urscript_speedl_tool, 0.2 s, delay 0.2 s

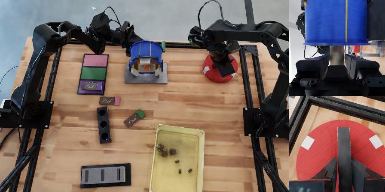R 329 800 473, 49 86 13, 27 -1 -96, 14. L -9 738 519, 94 -5 -35, 6 100 0, 30. Camera 863, -1 93 37, 100 1 0

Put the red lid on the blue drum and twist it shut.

speedl(in_tool([0.014, 0.018, -0.080, 0.02, 0.00, -0.13]), a=5) # right
rq_move(255) # right
speedl(in_tool([0.000, 0.000, 0.000, 0.00, 0.00, 0.00]), a=5) # left
rq_move(255) # left
